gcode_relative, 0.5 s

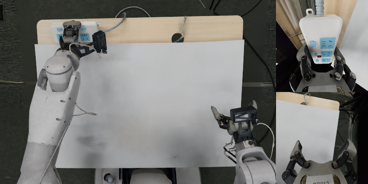R 447 -241 100, 78 11 -61, 16 -99 2, 126. L 694 307 38, 60 2 -80, -80 -2 -60, 77. Camera 581 76 901, -12 1 -99, 0 -100 -1

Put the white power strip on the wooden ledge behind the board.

T2 G91 G1 X0.2 Y-0.3 Z-0.4 A0.0 B0.0 C0.0 S55.7
